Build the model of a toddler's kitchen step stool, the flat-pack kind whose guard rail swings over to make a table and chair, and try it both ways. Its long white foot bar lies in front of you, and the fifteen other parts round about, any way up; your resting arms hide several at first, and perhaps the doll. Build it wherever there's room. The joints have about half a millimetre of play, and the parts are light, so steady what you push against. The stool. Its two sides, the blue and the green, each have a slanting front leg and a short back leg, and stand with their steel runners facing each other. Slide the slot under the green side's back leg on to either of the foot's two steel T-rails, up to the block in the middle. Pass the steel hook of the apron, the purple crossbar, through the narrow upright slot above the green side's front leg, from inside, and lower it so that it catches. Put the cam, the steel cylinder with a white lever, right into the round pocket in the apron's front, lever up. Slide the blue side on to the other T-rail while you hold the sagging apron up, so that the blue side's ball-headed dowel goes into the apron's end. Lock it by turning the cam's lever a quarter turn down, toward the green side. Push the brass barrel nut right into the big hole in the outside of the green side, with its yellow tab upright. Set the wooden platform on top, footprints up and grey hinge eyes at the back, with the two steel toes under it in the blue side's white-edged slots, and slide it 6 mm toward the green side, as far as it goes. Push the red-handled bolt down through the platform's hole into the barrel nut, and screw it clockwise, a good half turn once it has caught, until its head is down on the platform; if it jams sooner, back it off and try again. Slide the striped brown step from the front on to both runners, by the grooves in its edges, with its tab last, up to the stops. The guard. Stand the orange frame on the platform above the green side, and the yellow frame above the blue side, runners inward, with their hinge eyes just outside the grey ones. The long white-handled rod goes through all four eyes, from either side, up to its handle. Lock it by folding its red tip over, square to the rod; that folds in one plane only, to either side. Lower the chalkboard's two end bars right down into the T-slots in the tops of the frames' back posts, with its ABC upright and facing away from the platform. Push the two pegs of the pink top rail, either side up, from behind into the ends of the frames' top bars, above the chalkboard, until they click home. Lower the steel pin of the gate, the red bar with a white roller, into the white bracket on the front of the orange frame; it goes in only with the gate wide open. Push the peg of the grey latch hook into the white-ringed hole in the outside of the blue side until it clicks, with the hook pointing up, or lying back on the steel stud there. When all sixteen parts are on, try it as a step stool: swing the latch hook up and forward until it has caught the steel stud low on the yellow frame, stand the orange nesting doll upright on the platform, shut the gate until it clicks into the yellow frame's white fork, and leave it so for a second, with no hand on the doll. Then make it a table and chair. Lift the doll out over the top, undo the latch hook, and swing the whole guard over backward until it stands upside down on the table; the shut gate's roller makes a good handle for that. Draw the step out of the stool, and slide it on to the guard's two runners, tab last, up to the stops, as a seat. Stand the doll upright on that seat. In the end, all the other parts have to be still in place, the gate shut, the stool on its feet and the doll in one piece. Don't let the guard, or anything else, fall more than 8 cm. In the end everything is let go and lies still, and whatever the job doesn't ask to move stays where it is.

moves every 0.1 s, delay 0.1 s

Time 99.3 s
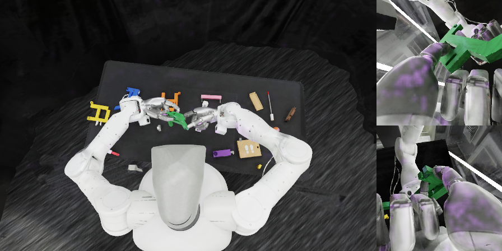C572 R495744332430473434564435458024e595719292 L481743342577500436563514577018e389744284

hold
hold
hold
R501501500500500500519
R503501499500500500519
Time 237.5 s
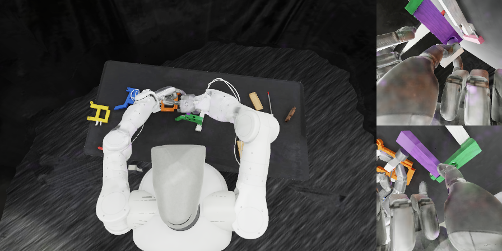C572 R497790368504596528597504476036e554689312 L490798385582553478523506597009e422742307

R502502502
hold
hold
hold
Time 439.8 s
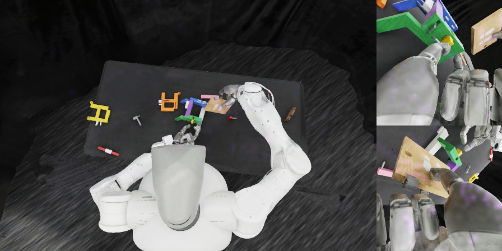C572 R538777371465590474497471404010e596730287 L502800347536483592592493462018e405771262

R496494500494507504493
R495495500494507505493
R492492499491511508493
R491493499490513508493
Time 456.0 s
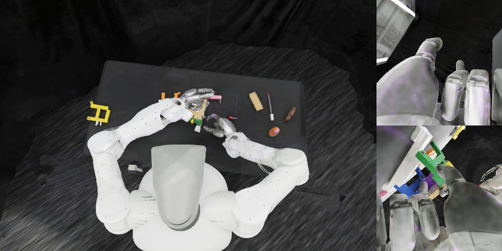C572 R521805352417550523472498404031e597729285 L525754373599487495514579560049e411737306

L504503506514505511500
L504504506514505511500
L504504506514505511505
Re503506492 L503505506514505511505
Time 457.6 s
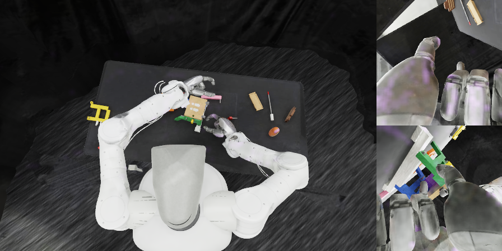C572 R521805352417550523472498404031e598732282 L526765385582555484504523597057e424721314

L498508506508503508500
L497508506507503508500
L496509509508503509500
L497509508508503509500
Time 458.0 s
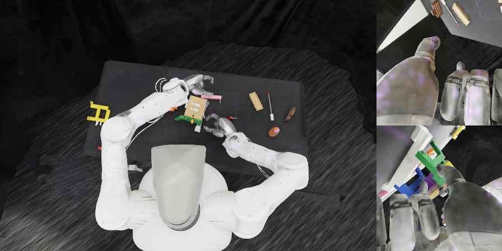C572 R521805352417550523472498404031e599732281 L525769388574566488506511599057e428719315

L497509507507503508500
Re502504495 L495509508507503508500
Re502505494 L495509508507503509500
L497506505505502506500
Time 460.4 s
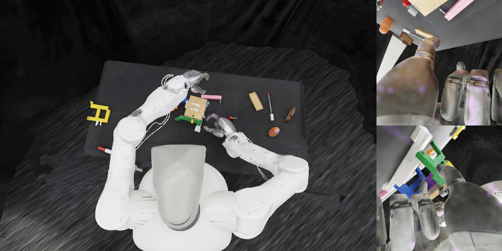C572 R521805352417550523472498404032e599735279 L518783400545589506518484597057e439720316

L499503501
L499503501501501501500
Re501504495 L499503501502501502500
Re501504495 L499503501
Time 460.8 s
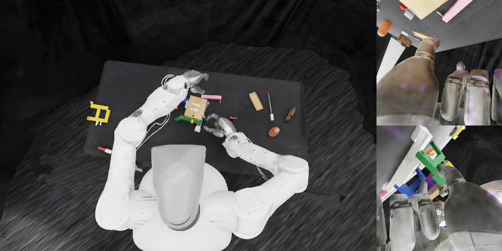C572 R521805352417550523472498404032e599735278 L517784400543590508519483597057e440721316

hold
hold
hold
hold
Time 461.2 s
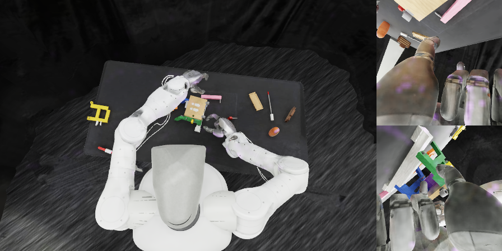C572 R521805352417550523472498404032e599736278 L517785400542590508519482597057e440721316

hold
hold
hold
R496502501
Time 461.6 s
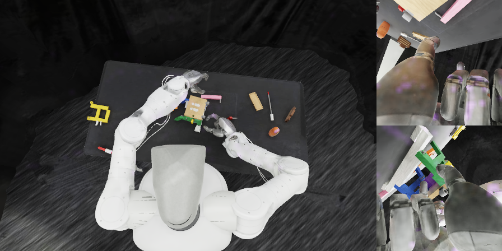C572 R521805352417550523472498404032e599736278 L517785400542590508519482597057e440721316

R493504501501500499500
R494503501
R495503501
R494504502
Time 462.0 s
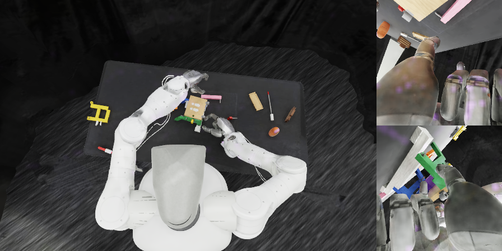C572 R519806353417551524472499404032e598737279 L517785400542590508519482597057e440721316

R494504502
R494504501
R495503501
R495503501
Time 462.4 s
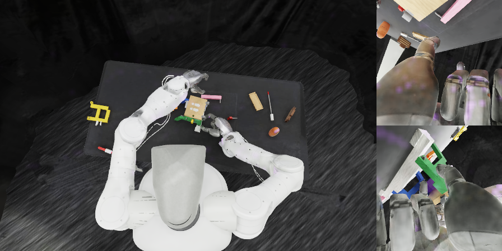C572 R517807354417551524472499404032e596738280 L517785400542590508519482597057e440721316

R496503501
R497502501
R498502501e499506497
R497502501e498506496
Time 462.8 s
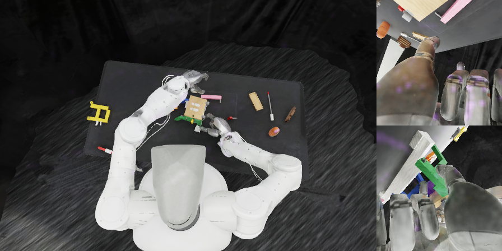C572 R515808354417551524472499404032e595740280 L517785400542590508519482597057e440721316

R497502500
R497501501
R497502501
R497502501
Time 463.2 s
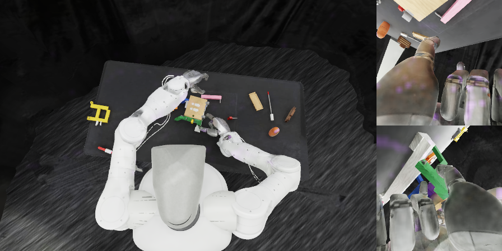C572 R514809354417551523472499404032e594741280 L517785400542590508519482597057e440721316

R497501501
R497501501
R498500501500500500491
R498500501500500500491
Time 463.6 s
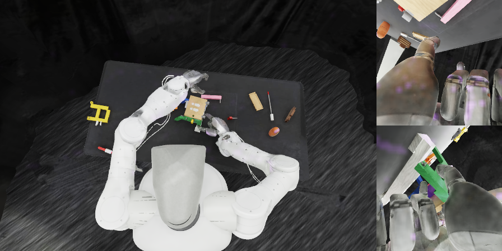C572 R513810355417551523472499404031e593742280 L517785400542590508519482597057e440721316

R497499502500500500489
R497499502500500500494
R498499501500500500495
Re500504496
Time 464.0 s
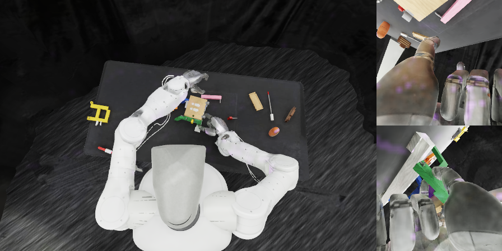C572 R512809355417551523472499404017e593742281 L517785400542590508519482597057e440721316

R499500501500500500485e500504496
R500501500500500500486
R500500500500500500493
R500500500500500500493
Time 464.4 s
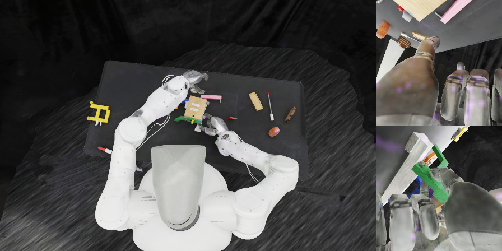C572 R512809355417551523472499404010e593743280 L517785400542590508519482597057e440721316

R500500500500500500493
hold
hold
hold
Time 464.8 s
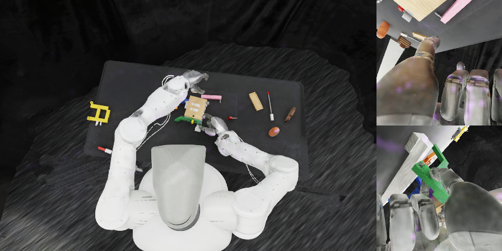C572 R512809355417551523472499404010e593743280 L517785400542590508519482597057e440721316

hold
L499504499
L498507498
L497508498
L497507498
L497507497
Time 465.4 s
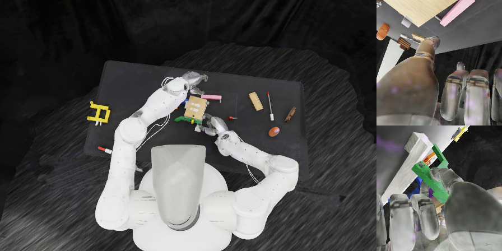C572 R512809355417551523472499404010e593743280 L516787400542590508519482596057e440722315

L497506497
L497506498
L498505499
L498505499
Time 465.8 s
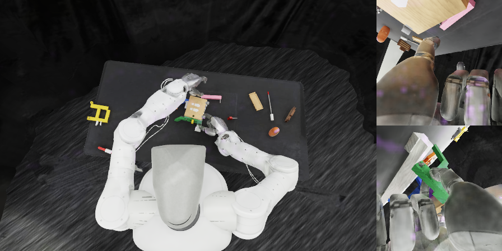C572 R512809355417551523472499404010e593743280 L516790399542590508519482596057e439723315

L498504499
L498503498
L499502497
L498501497
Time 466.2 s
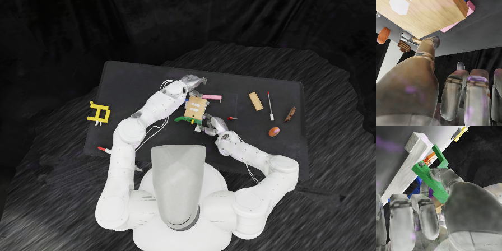C572 R512809355417551523472499404010e593743280 L515791398542590508519482596057e438724315

L498500497
L498501498
L498501498e494504499
L498500497e493504499
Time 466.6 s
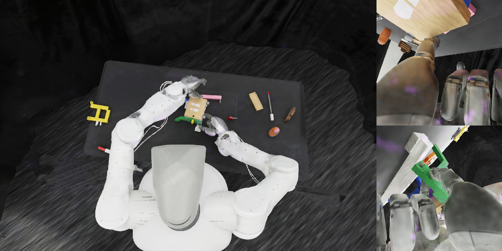C572 R512809355417551523472499404010e593743280 L515791396542590509519482596057e436723315

L498501496
L499501497
L499501497
L499501497
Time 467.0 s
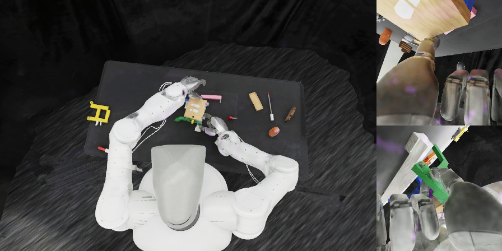C572 R512809355417551523472499404010e593743280 L514791395542590509519482596057e434724315

L499501498
L499501498
hold
hold
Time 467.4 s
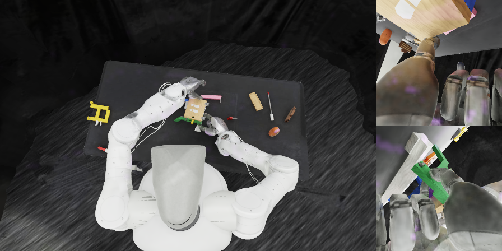C572 R512809355417551523472499404010e593743280 L514791395542590509519482596057e433724315

hold
R500500500500500500514
R500500500500500500509
R500500500500500500505
hold
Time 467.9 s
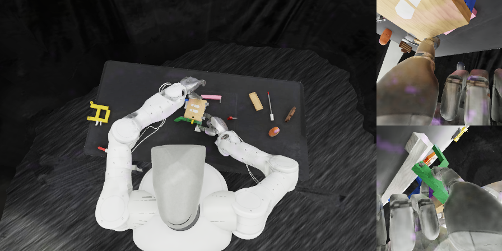C572 R512809355417551523472499404015e593743280 L514791395542590509519482596057e433724315

hold
hold
R502500499500500500518
R503501499500500500518
R502501498500500501510
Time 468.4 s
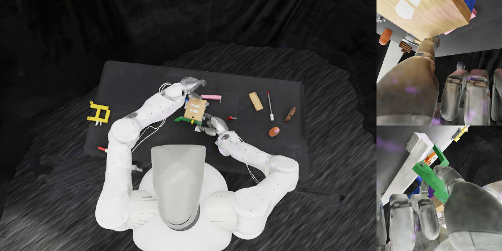C572 R512809355417551523472499404026e593743280 L514791395542590509519482596057e433724315

R502501498
R502501499
hold
hold
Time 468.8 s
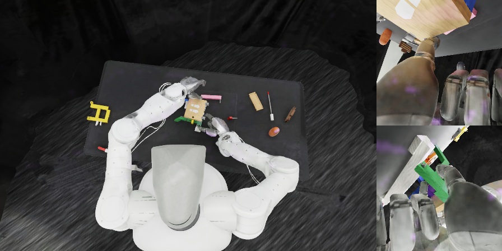C572 R513810355417550524472498404031e593743279 L514791395542590509519482596057e433724315

hold
L501499501500500501500
L501497503499501502500
L502492505
L503487506
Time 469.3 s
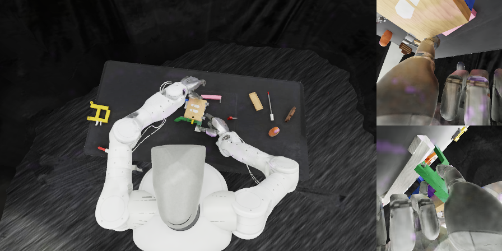C572 R513810355417550523472499404031e593743279 L514791395540591507520483596057e434723315

L504485506
L503487505
L502488504
L501493503
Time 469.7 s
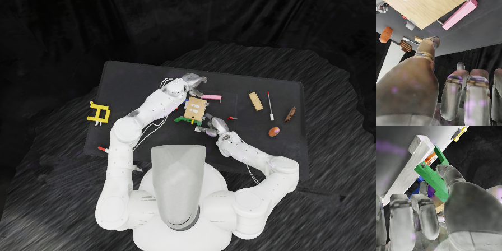C572 R513810355417550523472499404031e593743279 L515786397540591507520483596057e436721316

L500496502
hold
hold
hold
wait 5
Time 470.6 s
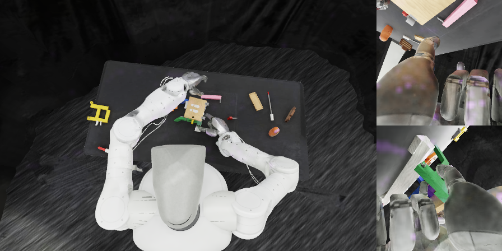C572 R513810355417550523472499404031e594743279 L515785398541591507520483596057e436721316

hold
R503498499
R506496498
R509494498
R511493498
R512493498
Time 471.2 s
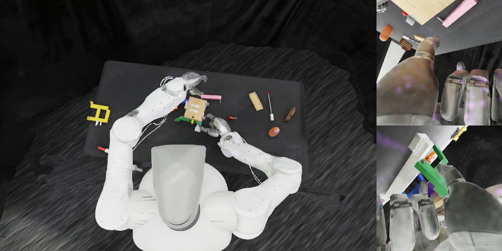C572 R516808354417550523472498404031e596741278 L515785398541591508520483596057e436721316

R507495499
R507496500500499497500
R511495499500499495500
R512495499500500495500
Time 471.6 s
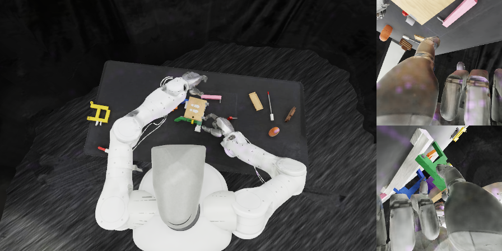C572 R520806353418552523473499404031e599738276 L515785398541591508520483596057e436721316

R511498502500498491500
R511500504500497486500
R512500505499497483500
R512500505499497482500
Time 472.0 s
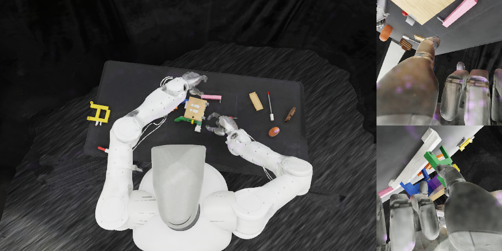C572 R525805354427565520476502403031e601733277 L515785398541591508520483596057e436721316

R512500505500497482500
R511500505500497483500
R511500505499497483500
R512500505499497483500
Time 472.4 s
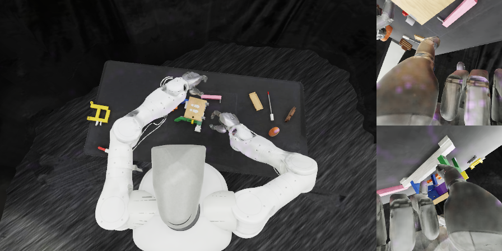C572 R530806355446583515482506402031e603726279 L515785398541591508520483596057e436721316

R512500506500497483500
R511500505500497482500
R510500505499497482500
R511500505499497483500
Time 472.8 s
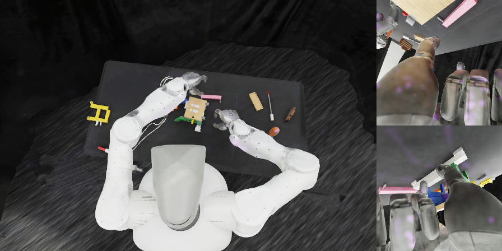C572 R535806357469594511488508401031e603722281 L515785398541591508520483596057e436721316

R511500505500497483500
R511501505500496482500
R510501506499496482500
R510500506499497483500
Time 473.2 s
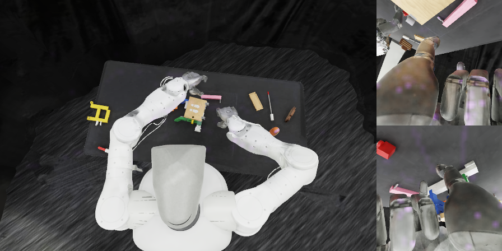C572 R540806359494599508496508400031e601720285 L515785398541591508520483596057e436721316

R505499503500498491500
R505500503500498491500
R508501504500498488500
R506500504500498489500
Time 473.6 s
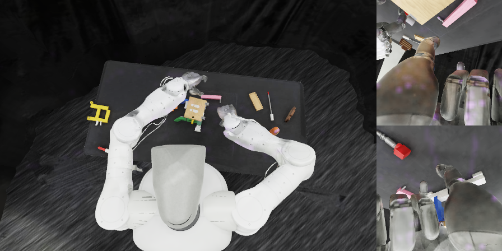C572 R543807360512599507500507400031e598718289 L515785398541591508520483596057e436721316

R506500503500498490500
R506500503500498490500
R506500503500498491500
R505500503500499493500
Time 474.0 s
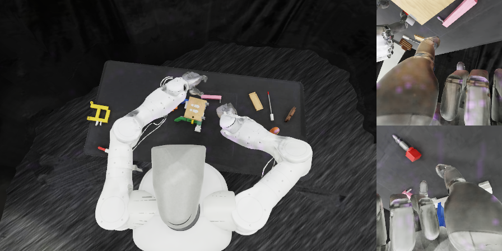C572 R546807361526596506504506400031e596718292 L515785398541591508520483596057e436721316

R504500503500499493500e497506501
R504499502500499493500e498507501
R504500501500499493500
R504500502500499494500
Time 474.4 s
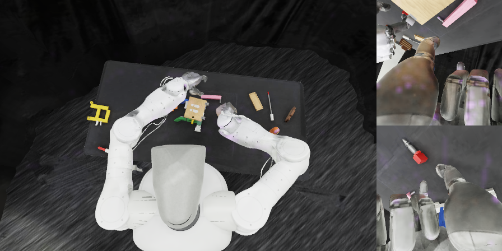C572 R548807362536593506506504400031e594719293 L515785398541591508520483596057e436721316

R503500503500499495500
R503500503500499495500
R503500502500499495500
R503499502501499495500e499508498
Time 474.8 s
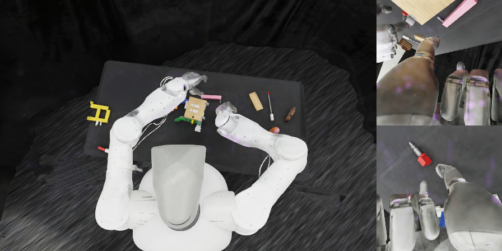C572 R550807363543590506508503400031e593719294 L515785398541591508520483596057e436721316

R503499502501499495500e500510498
R504501501500499495500
R503500502500499495500
R503500502500499495500
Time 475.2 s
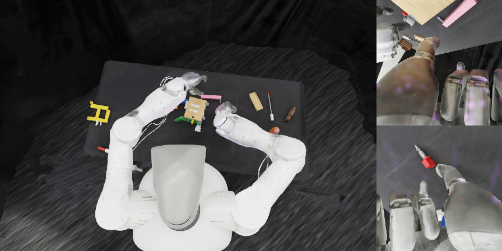C572 R551807363550587507510502400031e592721294 L515785398541591508520483596057e436721316

R501500501500499497500
R501500501500499497500
R502500501500499496500e499510497
R501499501e500510496
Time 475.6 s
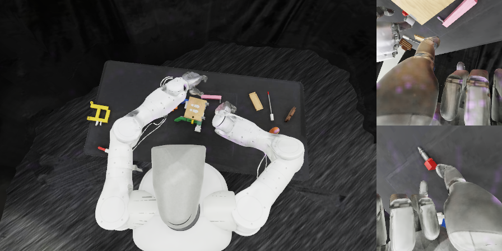C572 R552807364554584507511501401031e591722295 L515785398541591508520483596057e436721316

R501501499
hold
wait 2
R501504501500501499500
R502508501
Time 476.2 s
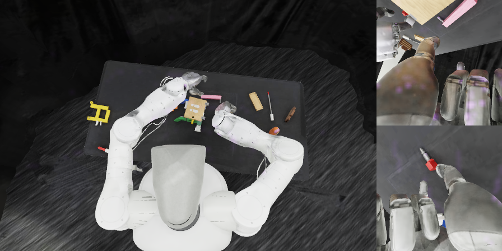C572 R552807364556583507511501401031e591725294 L515785398541591508520483596057e436721316

R503511501501501499500
R505512501e499514495
R505513501e500515494
R504510500
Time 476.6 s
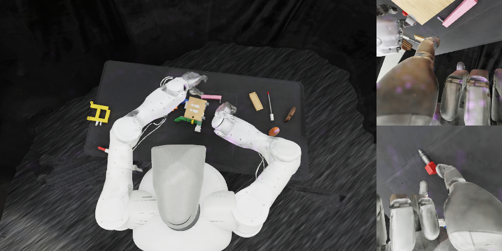C572 R554813364557582507510502401031e590729293 L515785398541591508520483596057e436721316

R502509500
R503510501
R503508500
R501505501500500500489e500512493
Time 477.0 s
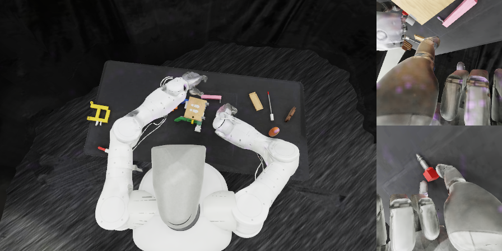C572 R555816365557582507510502401032e590731292 L515785398541591508520483596057e436721316

R499504501500500500489e500514492
R499504499500500500488
R499502500500500500494
R500501501500500500495
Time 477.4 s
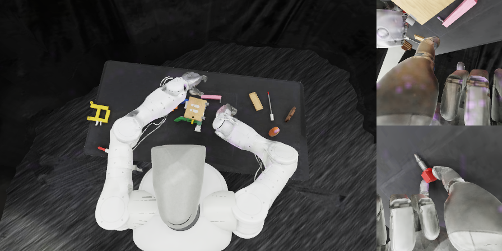C572 R555817365557582507510502401017e589735291 L515785398541591508520483596057e436721316

R500501501
R499501500500500500487e500507496
R499501500500500500489e500507496
R500501499500500500495
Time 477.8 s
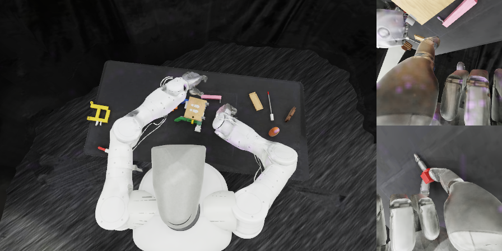C572 R555818365557582507510502401008e589736290 L515785398541591508520483596057e436721316

R500500500500500500495
R500500500499500500495
R500496500
R500492500
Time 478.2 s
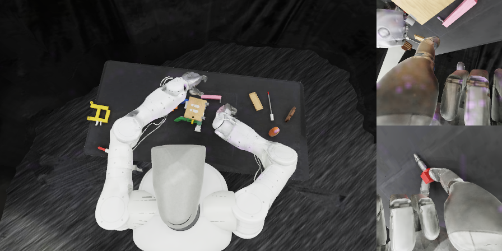C572 R555818365557582507510501401008e589736290 L515785398541591508520483596057e436721316

R500488500
R501485501
R501484501
R501490501e504503495
